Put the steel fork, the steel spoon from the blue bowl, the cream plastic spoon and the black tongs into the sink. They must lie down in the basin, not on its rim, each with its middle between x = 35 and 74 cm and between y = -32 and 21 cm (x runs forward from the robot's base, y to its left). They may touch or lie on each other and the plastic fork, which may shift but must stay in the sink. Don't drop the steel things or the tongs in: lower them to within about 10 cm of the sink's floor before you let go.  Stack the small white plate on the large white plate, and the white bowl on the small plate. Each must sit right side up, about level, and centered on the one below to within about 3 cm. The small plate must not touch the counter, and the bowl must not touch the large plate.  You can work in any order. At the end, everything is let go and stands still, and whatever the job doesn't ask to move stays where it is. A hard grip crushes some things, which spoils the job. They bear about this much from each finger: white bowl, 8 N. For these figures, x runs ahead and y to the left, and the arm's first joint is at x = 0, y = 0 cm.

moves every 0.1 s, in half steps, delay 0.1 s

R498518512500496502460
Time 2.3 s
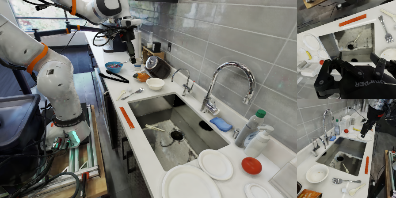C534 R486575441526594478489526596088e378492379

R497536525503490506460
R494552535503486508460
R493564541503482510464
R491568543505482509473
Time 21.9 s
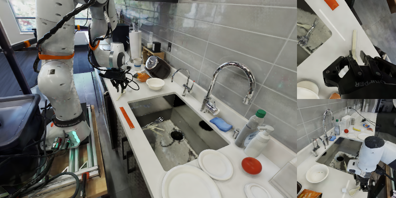C534 R456645482500600499404500526033e441493408

hold
hold
hold
hold
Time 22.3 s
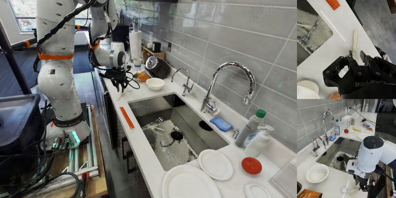C534 R456645482500600498403501526033e441493409

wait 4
R498518496
R495536493
R497544494
R498546500
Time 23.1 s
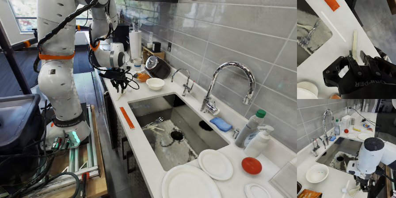C534 R456648480501600496403502526033e443494410

R499536508
R500528512506500503500
R500520512506500503500
R500516512506500501500
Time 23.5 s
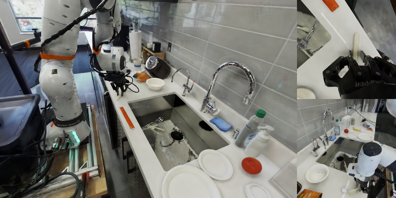C534 R455652480500600495403501526033e446497412

R500516512506500501500
R500516512506500501500
R497514510506500501483
R497514508506500501483
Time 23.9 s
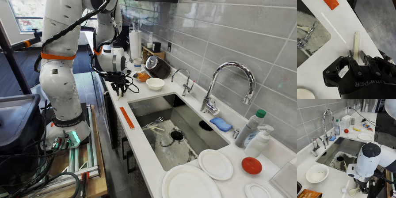C534 R456653481501600495403502526030e447497413

R497514504506500503485
R498510500504500503495e506504503
R500510500
R500510500
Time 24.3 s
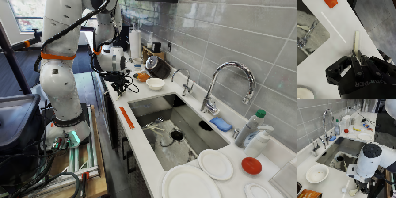C534 R455653481501600496403502526015e447497413

R500510500
R500510500
R498510500
R500500500500500500500
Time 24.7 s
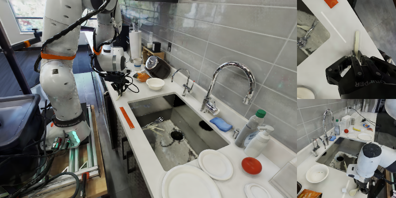C534 R455653481501600496403502526015e447497413

hold
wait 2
R500500500500500500485
R500500500500500500485
R500500500500500500488
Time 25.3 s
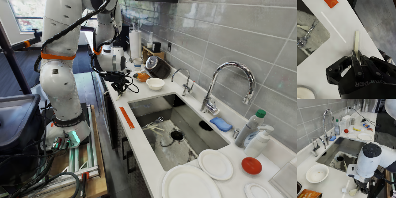C534 R455653481501600496403502526013e446497413

R500500500500500500488
R500500500500500500488
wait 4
R500474500
R500448500
R502422498
R507404493
R510422485497496494490
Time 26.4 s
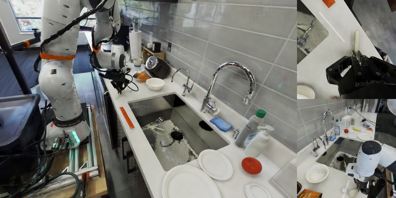C534 R454646484498600497404499528013e444495410

R507448477497496494490
R504474471497496494490
R500488472
R503494475
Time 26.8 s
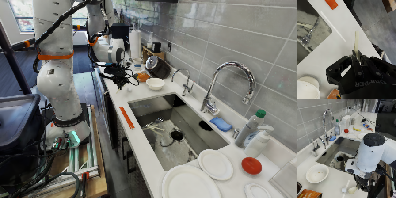C534 R455641484500600497404501527013e438491407

R503492479
R504492485
R503492490
R500494496
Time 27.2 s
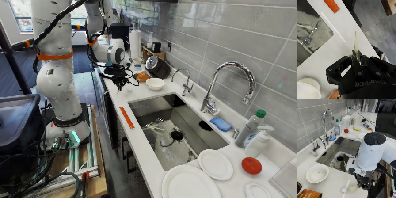C534 R456640481501600496403502526013e436491406

R500496500
hold
hold
hold
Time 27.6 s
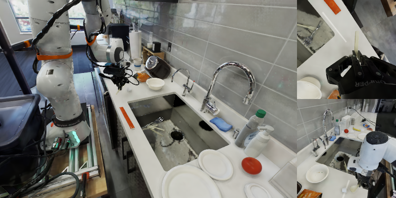C534 R456639481502600496403503526013e435490406

hold
hold
hold
hold
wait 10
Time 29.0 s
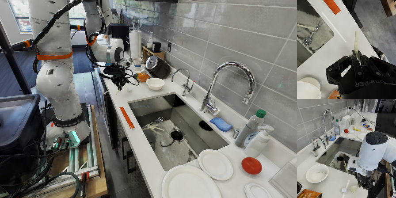C534 R456640481501600496403502526013e435490406

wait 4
R514502484
R531504470
R545506458
R550508447
